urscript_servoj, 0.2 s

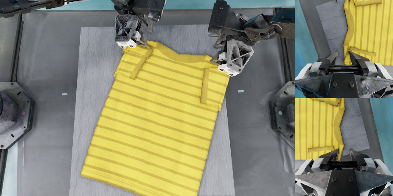R joints -33 -15 45 15 36 -28, 152 -178 122, 12 44 -89, 96 -26 0, 40. L joints 33 19 2 -26 54 61, 204 10 120, -13 -44 -89, -96 27 1, 41. Camera -176 -11 790, 29 3 -96, 1 -100 -2
servoj([-0.5719, -0.2666, 0.7865, 0.2676, 0.6234, -0.4932]) # right
rq_move(106) # right
servoj([0.5689, 0.3263, 0.0307, -0.4507, 0.9373, 1.0586]) # left
rq_move(102) # left

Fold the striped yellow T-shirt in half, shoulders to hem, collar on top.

rq_move(255) # right
servoj([0.5698, 0.3261, 0.0309, -0.4509, 0.9383, 1.0593]) # left
rq_move(255) # left
